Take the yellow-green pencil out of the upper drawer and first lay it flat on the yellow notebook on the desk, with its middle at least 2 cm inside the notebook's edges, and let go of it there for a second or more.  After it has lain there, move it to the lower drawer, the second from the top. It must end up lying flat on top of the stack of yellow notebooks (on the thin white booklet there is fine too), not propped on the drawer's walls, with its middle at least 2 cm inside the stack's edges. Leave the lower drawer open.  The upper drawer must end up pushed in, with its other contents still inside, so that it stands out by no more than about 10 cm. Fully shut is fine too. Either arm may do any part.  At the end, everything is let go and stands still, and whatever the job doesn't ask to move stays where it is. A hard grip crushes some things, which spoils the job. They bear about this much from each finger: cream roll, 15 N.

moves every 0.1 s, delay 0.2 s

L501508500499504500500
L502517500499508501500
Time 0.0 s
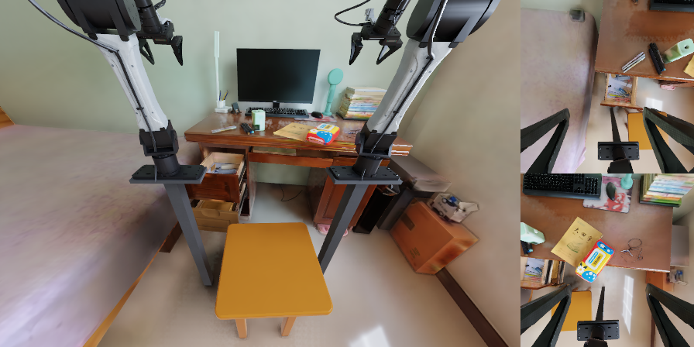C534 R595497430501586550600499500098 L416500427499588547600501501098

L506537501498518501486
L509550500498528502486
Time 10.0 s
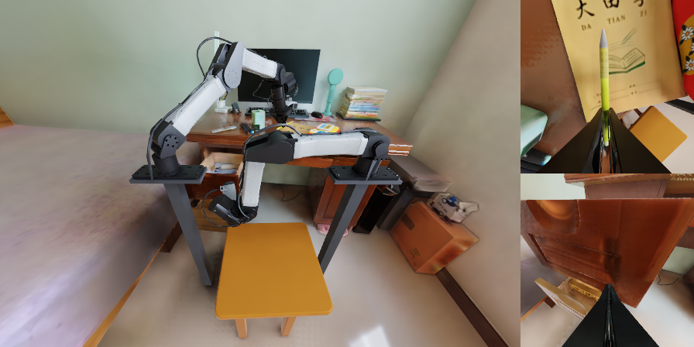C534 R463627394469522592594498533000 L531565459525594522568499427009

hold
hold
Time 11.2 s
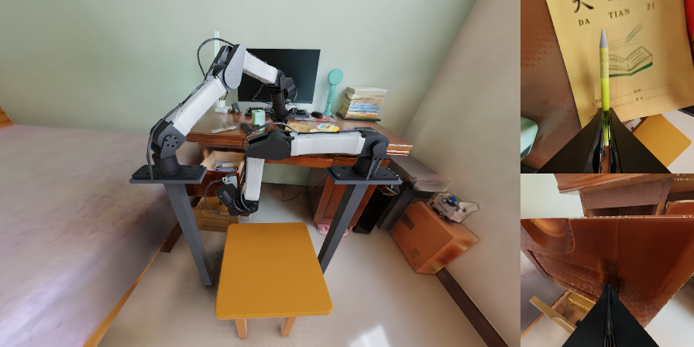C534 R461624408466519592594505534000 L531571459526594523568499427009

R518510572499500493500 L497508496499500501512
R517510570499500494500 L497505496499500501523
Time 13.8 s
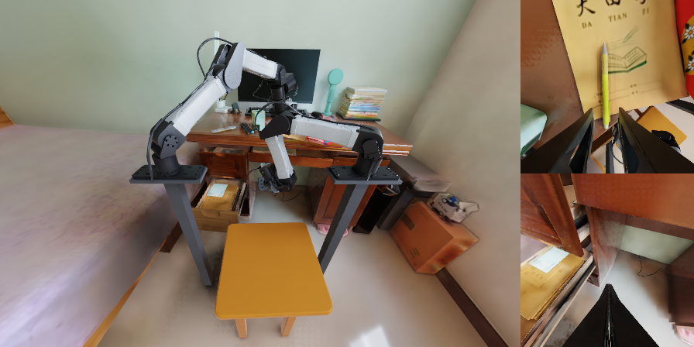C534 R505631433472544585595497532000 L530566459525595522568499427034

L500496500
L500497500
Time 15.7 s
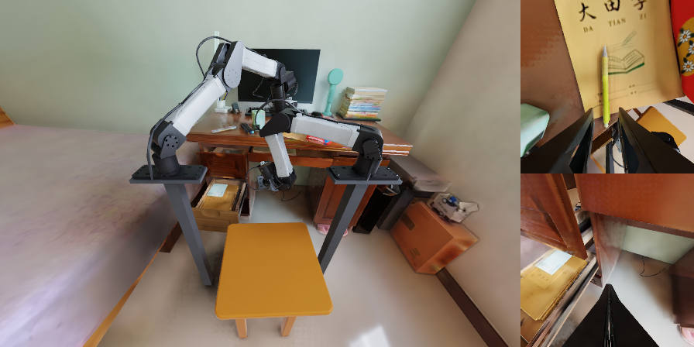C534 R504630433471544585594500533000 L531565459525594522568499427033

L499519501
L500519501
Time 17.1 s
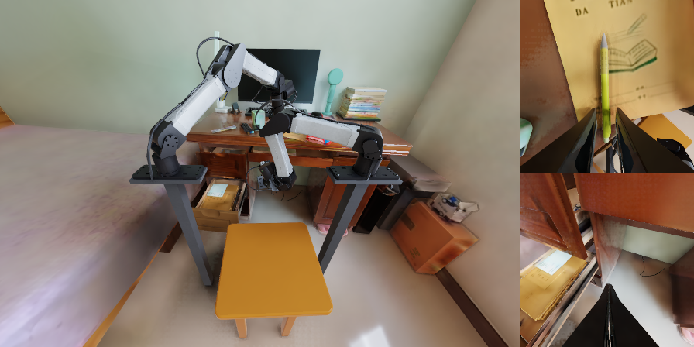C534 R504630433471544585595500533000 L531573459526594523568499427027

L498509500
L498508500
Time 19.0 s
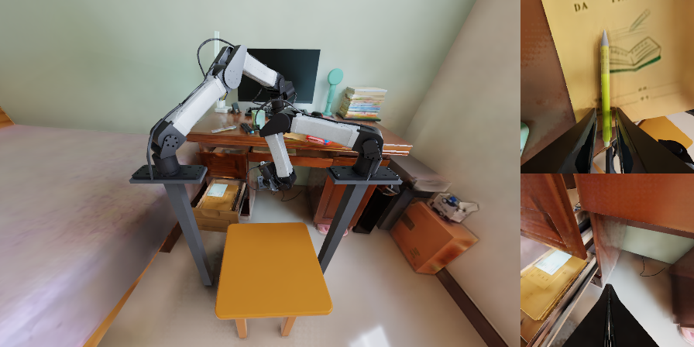C534 R504630433471544585595500533000 L530574459525594523569499427018

L501500496499501500493
L500487490499501500493
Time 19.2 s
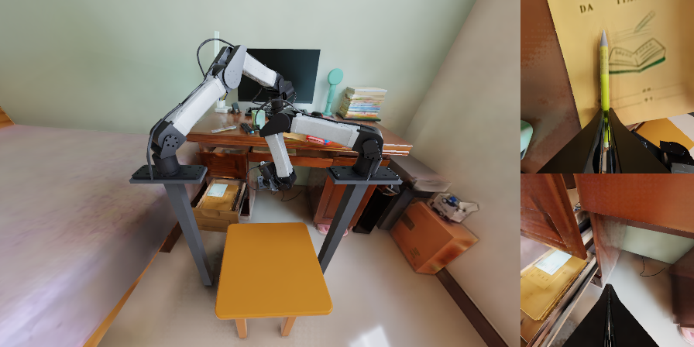C534 R504630433471544585595500533000 L530574460525594523569500428008

L498475483
L480467466499505500493
L464458452500509500493
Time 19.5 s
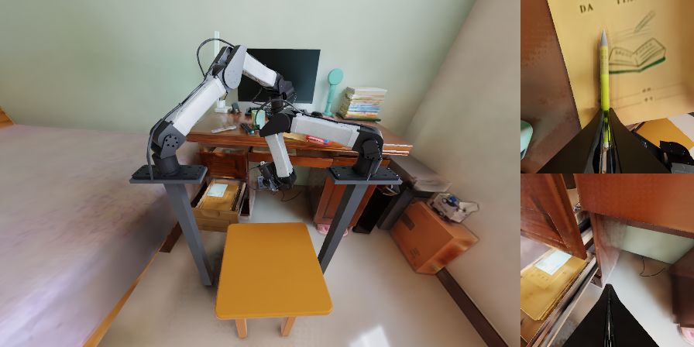C534 R504630433471544585595500533000 L529574460525594523569500428008

L451462447501514499493
L449465450503518496493
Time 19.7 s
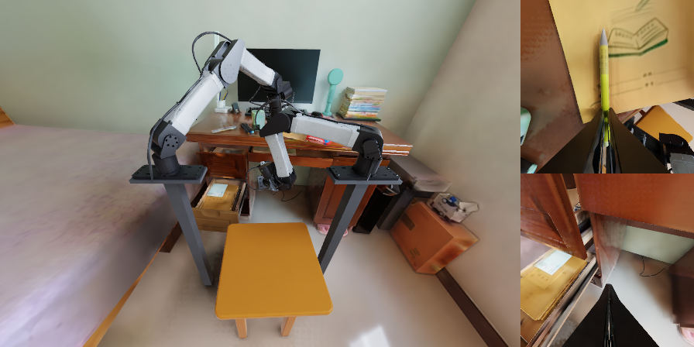C534 R504630433471544585595500533000 L524574454521596520569500427009

L445474458504519494493
L441481463504518494493
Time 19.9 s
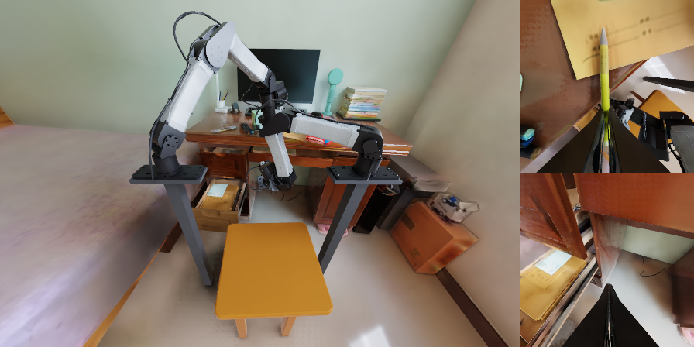C534 R504630433471544585595500533000 L514573443520597516564500423009

L440491470504518494493
L440498475504518494493
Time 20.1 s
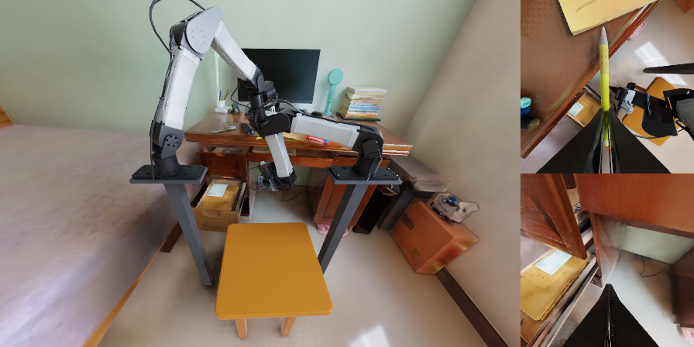C534 R504630433471544585595500533000 L502573436521597514559499419009

L441505484504517494493
L442510489505516494493
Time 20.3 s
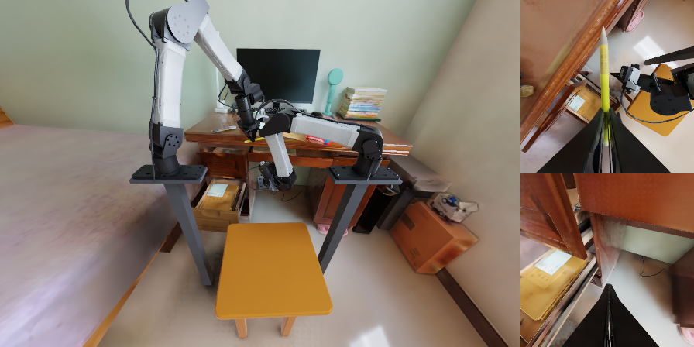C534 R504630433471544585595500533000 L489575430522597512554498416009

L444516495505516494493
L445519497506516494493
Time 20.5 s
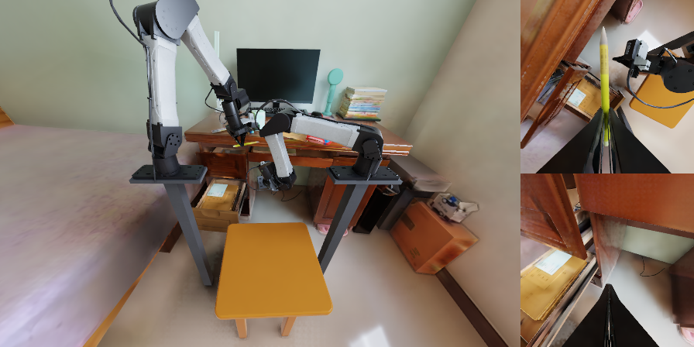C534 R504630433471544585595500533000 L476580427523597510551497414009

L449526501506516494493
L451534501505516495493
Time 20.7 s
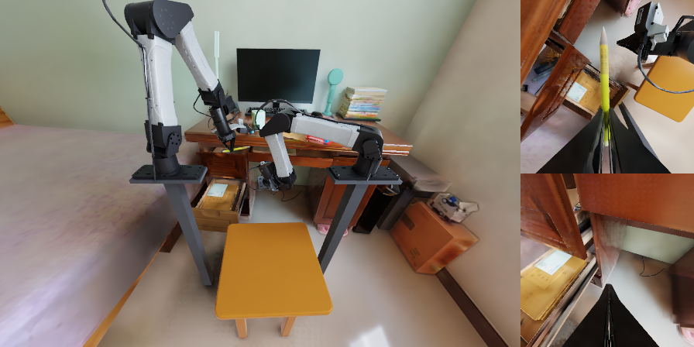C534 R504630433471544585595500533000 L464586425524597509549496413009

L456547500503516496493
L460552502504516496493
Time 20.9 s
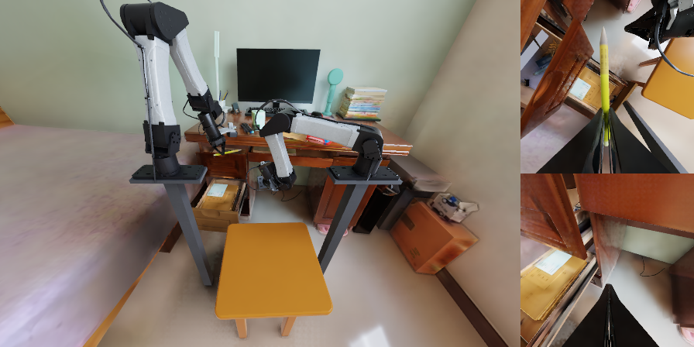C534 R504630433471544585595500533000 L453592425526596510546497411009

L468557506504514496493
L474560510504513496493
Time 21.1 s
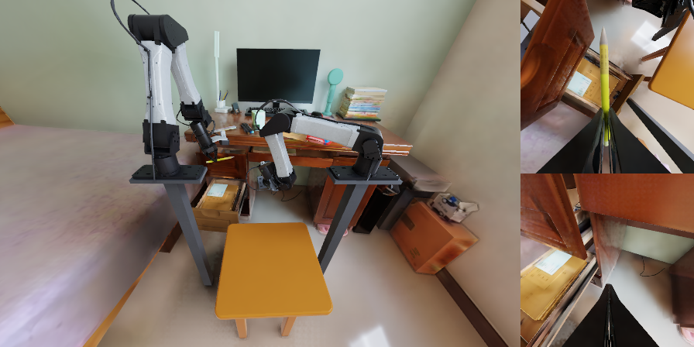C534 R504630433471544585595500533000 L444602425527596508543496410009

L482563519505511497493
L487565529508510497493
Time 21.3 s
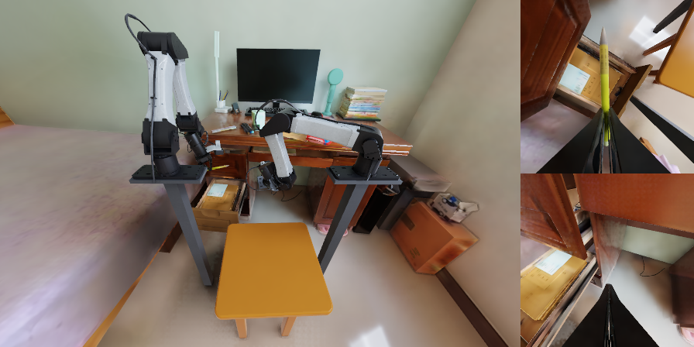C534 R504630433471544585595500533000 L437614422528596505540494409008

L492567530507508497493
L495568529506506497493
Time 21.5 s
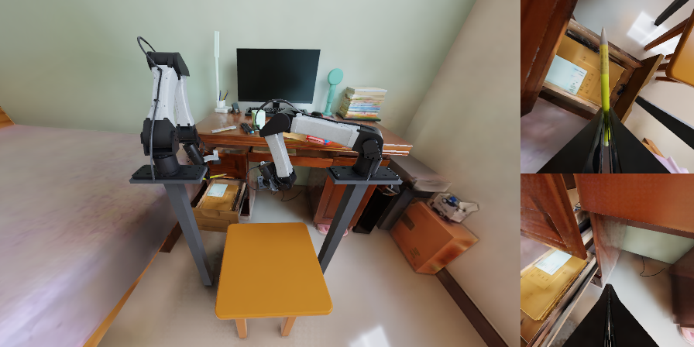C534 R504630433471544585595500533000 L433627423529596504537493407008

L498564528506504497493
L500561527507503497493
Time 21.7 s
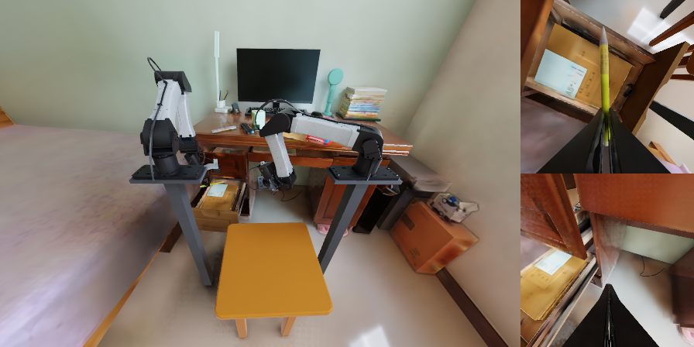C534 R504630433471544585595500533000 L431641424529596504534493406008

L502552524507503497493
L503547522506503497493
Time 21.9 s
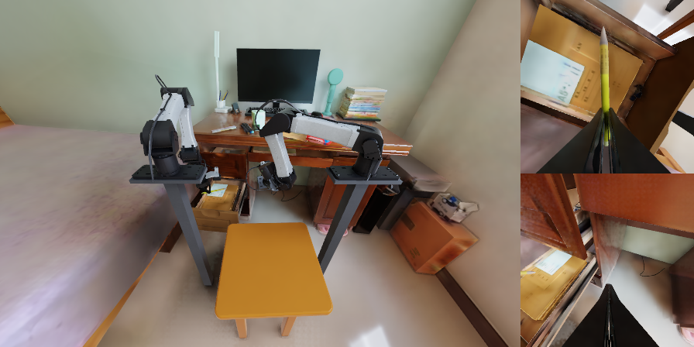C534 R504630433471544585595500533000 L430654426529596504534493406008

L503533521506502497493
L503524523506502498493
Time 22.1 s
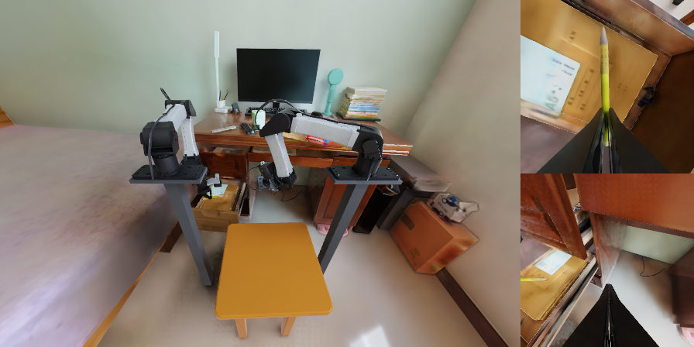C534 R504630433471544585595500533000 L430664426529596504533494406008

L503512523506502498493
L503506524506502498493
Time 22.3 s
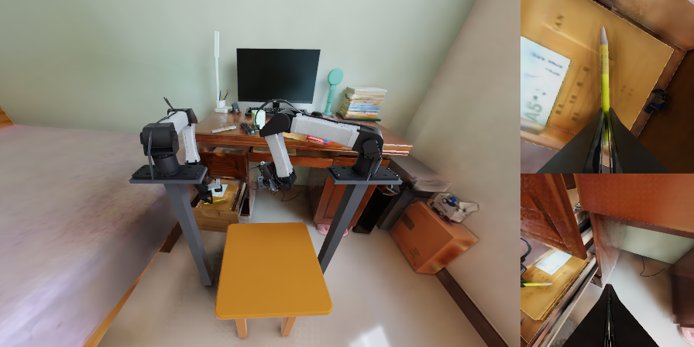C534 R504630433471544585595500533000 L430672425529596504533493406009

L502502523506502498493
L502502522506502498493
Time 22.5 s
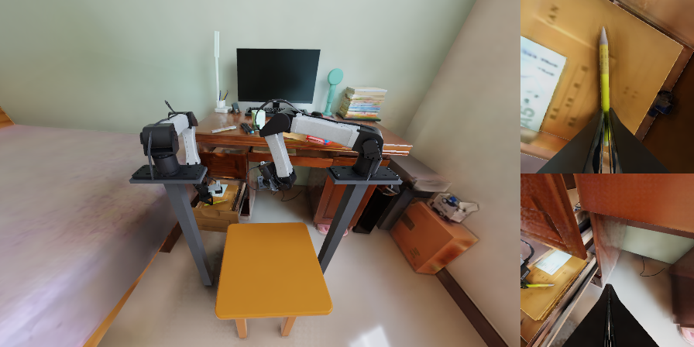C534 R504630433471544585595500533000 L430674426530595504533493406009

L501502521506502499518
L501501521505503500518
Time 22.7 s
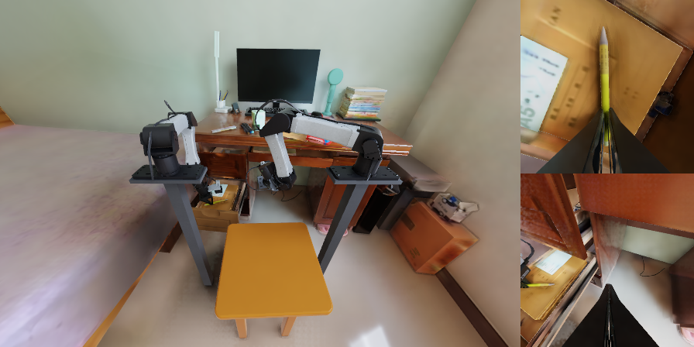C534 R504630433471544585595500533000 L430674426531595504533493406009

L501500522505503501538
L500500500500500500526
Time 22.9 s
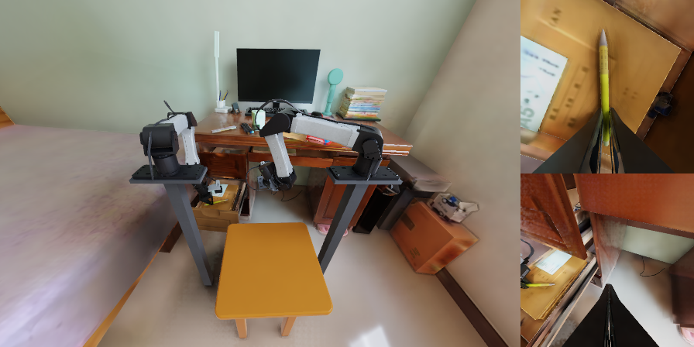C534 R504630433471544585595500533000 L431673426533594504534493406018

L500500500500500500513
L498500502
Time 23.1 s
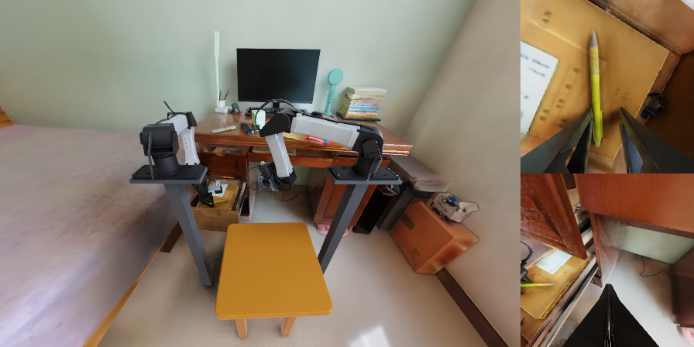C534 R504630433471544585595500533000 L432673424535593503534490406043

L498500505
L498500505
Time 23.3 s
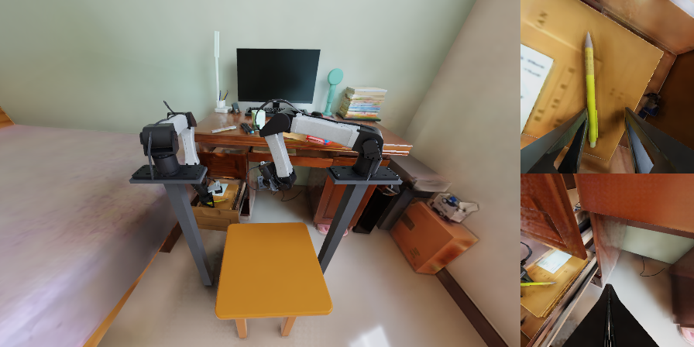C534 R504630433471544585595500533000 L432673423536593503534490406050

L497498507
L497496508
L496491511502501503508
L496486514503501503508
L495474520504501504506
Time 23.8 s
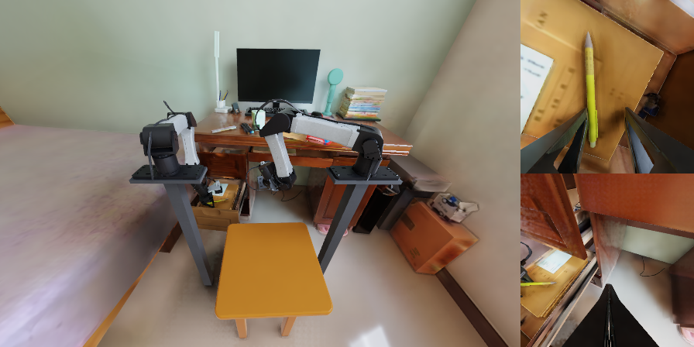C534 R504630433471544585595500533000 L432673423536593503534490406052

L494461527507500504500
L495450537510500503500
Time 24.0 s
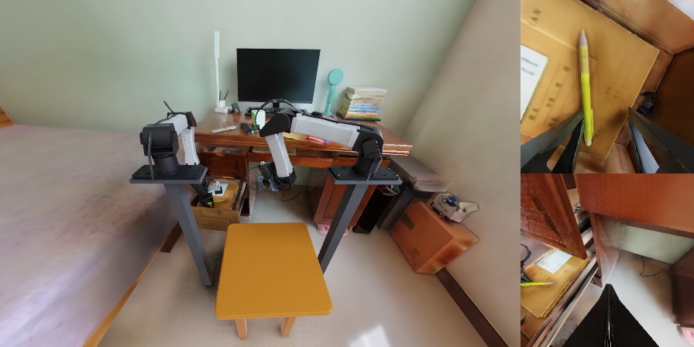C534 R504630433471544585595500533000 L432672421535594501534488407058

L495445544512500502500
L497452541511501501500
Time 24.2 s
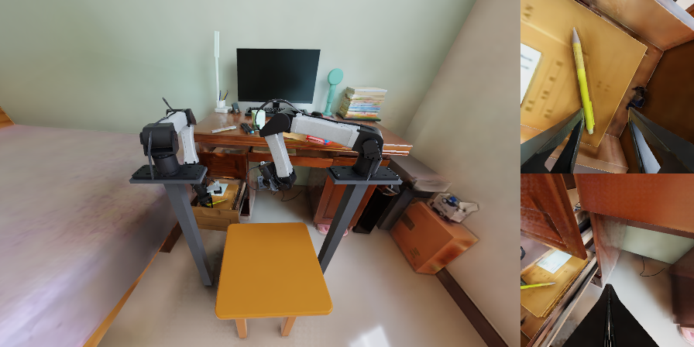C534 R504630433471544585595500533000 L431668419533594500534488407060

L499461535510501501500
L500474528508501501500
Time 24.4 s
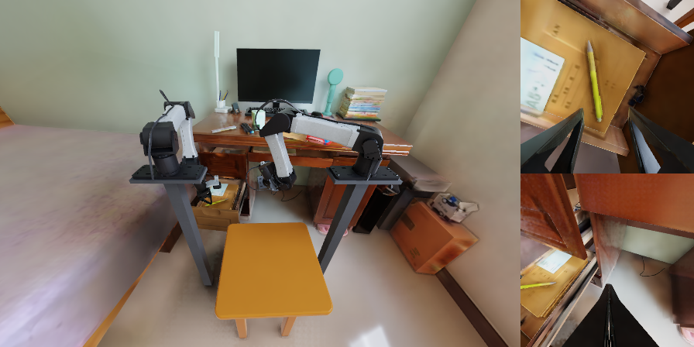C534 R504630433471544585595500533000 L430661423532595503534492406060

L500481524507501500500
L501484525507501500500
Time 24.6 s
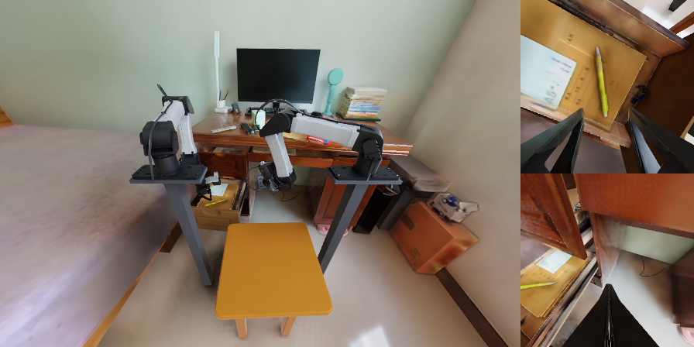C534 R504630433471544585595500533000 L430658424531595505534494406060

L501484526507501500500
L501484527507501500500
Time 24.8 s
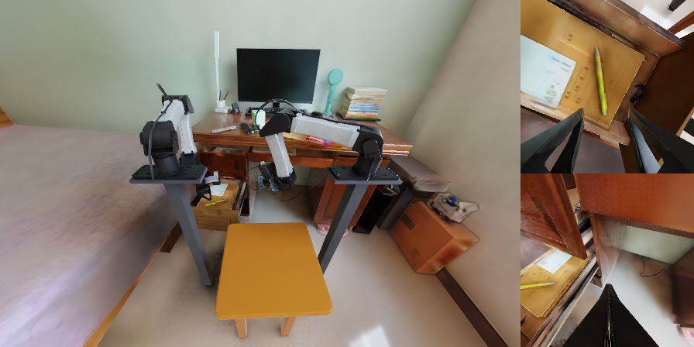C534 R504630433471544585595500533000 L430657424531595505534494406060

L501484527507501500500
L501486524506500499500
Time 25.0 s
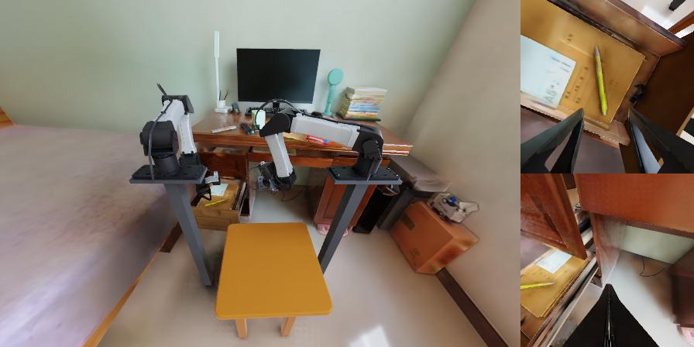C534 R504630433471544585595500533000 L430657424530595506534494406060

L501491516504500499500
L502496508
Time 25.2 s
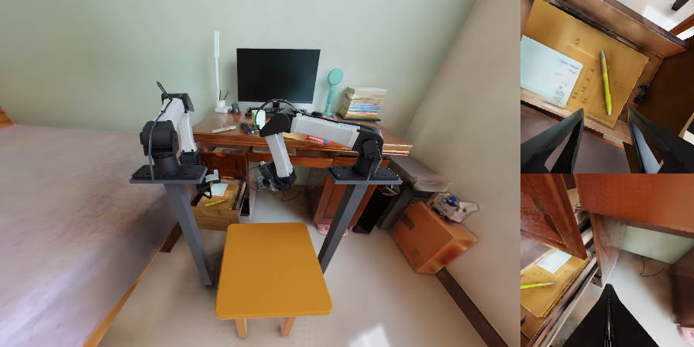C534 R504630433471544585595500533000 L430655427530595508534498406060

L503498503
L503499502
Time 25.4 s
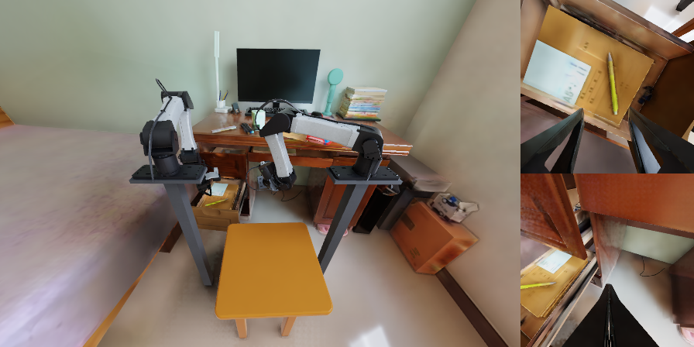C534 R504630433471544585595500533000 L429654430530595510534499406060

L502499501
hold
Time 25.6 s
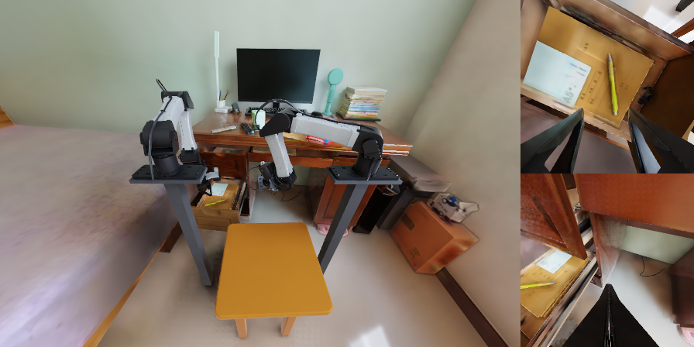C534 R504630433471544585595500533000 L430654430530595510534499406060

hold
hold
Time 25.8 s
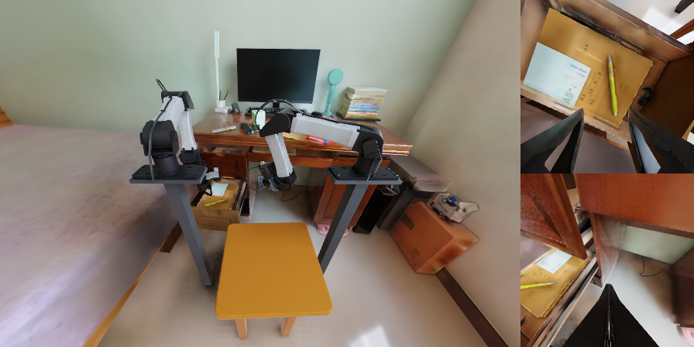C534 R504630433471544585595500533000 L430654430531595510534499406060

hold
hold
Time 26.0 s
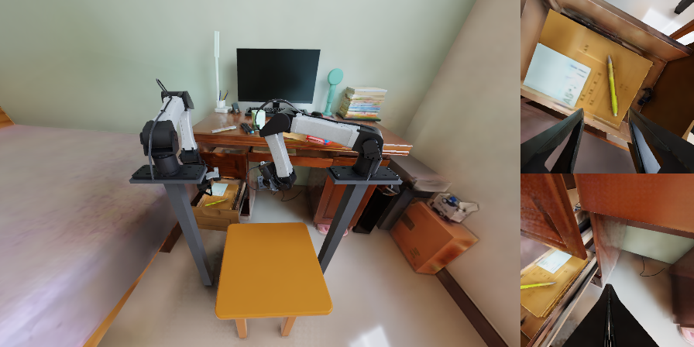C534 R504630433471544585595500533000 L430653430531595510534499406060

hold
hold
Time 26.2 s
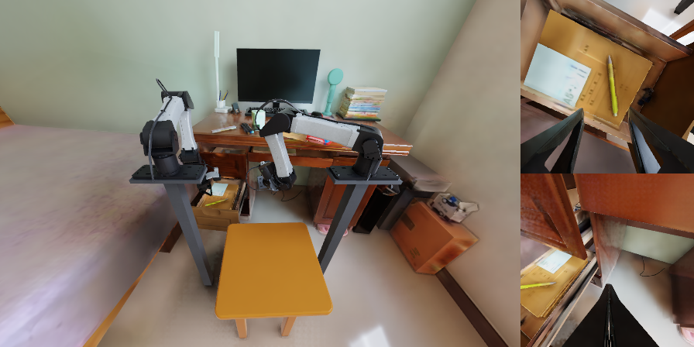C534 R504630433471544585595500533000 L430653430531595510534499406060

hold
hold
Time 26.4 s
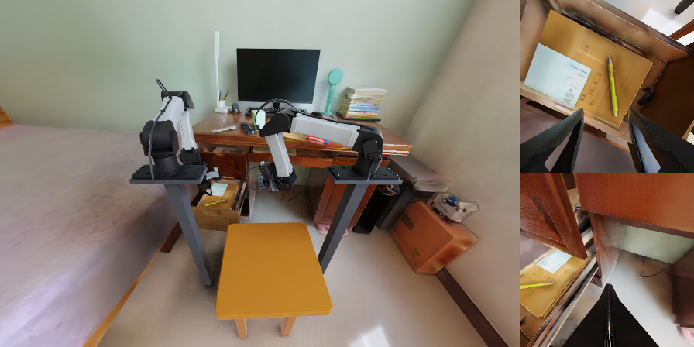C534 R504630433471544585595500533000 L430653430531595510534499406060

hold
hold
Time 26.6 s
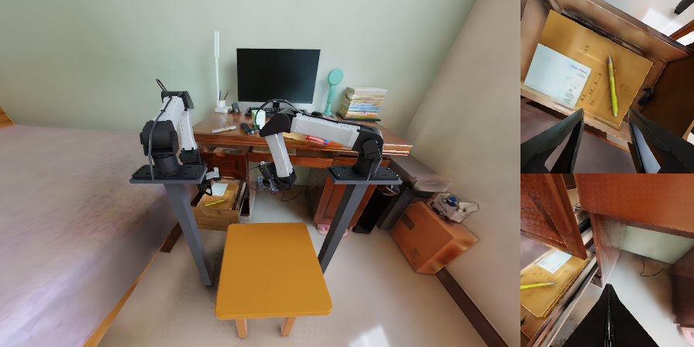C534 R504630433471544585595500533000 L430653430531595510534499406060

hold
hold
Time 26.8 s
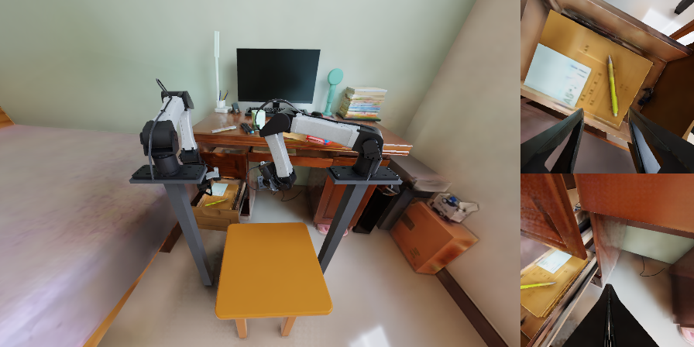C534 R504630433471544585595500533000 L430653430531595510534499406060

hold
hold
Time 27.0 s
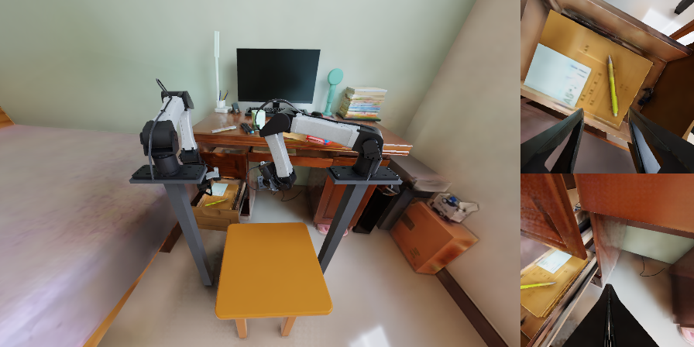C534 R504630433471544585595500533000 L430653430531595510534499406060

done
